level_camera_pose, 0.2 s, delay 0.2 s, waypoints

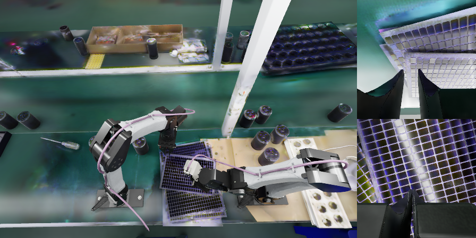R 57 860 216, -66 69 29, 40 -1 92, 0. L -69 843 352, -2 100 -1, 99 2 -13, 18. Camera 892, -2 84 54, 100 2 0
R514715304434569529540499592000 L483711338498600499599502487018

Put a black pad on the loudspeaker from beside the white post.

R516718303436572528540500592000 L483717338498600499599502487018
